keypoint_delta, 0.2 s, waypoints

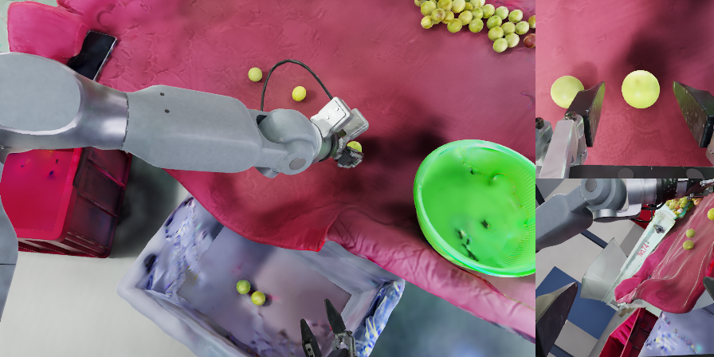R 69 717 26, -35 -17 92, 48 81 34, 101. L 172 809 366, 52 79 34, 55 0 -84, 56. Camera 1166, -1 94 34, 100 1 0

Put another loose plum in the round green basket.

R500500500 L503511500504499496499499504
